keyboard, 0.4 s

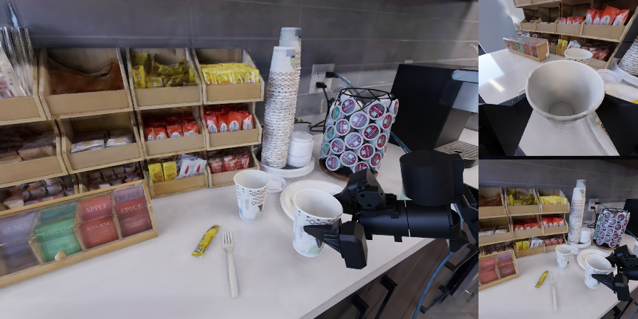R 152 304 343, -81 37 44, 48 1 88, 77. Camera 417, 1 47 88, 100 -2 0

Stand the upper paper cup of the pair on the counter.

> f16 x2
